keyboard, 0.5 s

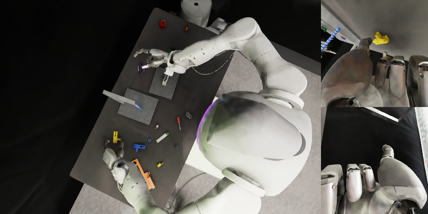R -105 903 317, -86 -3 -51, 44 -54 -71, 93, tips -67 -32 200, -70 -143 201, -29 -70 100, -9 -76 95, 8 -85 85. L -267 1044 -113, 0 86 50, -100 0 0, 57, tips -52 65 197, -51 133 197, -23 78 97, -4 79 90, 17 85 83. Camera 1089, 0 100 9, 100 0 0

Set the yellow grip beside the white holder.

L> d3 f12 w4 e1
